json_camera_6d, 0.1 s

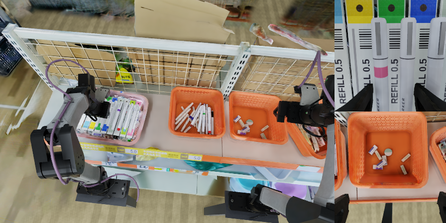R 424 8 689, 2 1 100, 99 12 -2, 90. L -291 4 903, 3 24 97, 99 16 -7, 43. Camera 909, 2 -47 -88
{"right": {"position": [0.424, 0.008, 0.689], "rotation": [0.118, -0.993, 0.005, 0.993, 0.118, -0.017], "gripper": 0.090}, "left": {"position": [-0.291, 0.004, 0.903], "rotation": [0.168, -0.959, 0.227, 0.985, 0.156, -0.070], "gripper": 0.043}}

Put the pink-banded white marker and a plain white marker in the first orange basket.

{"right": {"position": [0.424, 0.008, 0.689], "rotation": [0.118, -0.993, 0.004, 0.993, 0.118, -0.017], "gripper": 0.090}, "left": {"position": [-0.291, 0.005, 0.904], "rotation": [0.168, -0.957, 0.235, 0.985, 0.156, -0.071], "gripper": 0.020}}
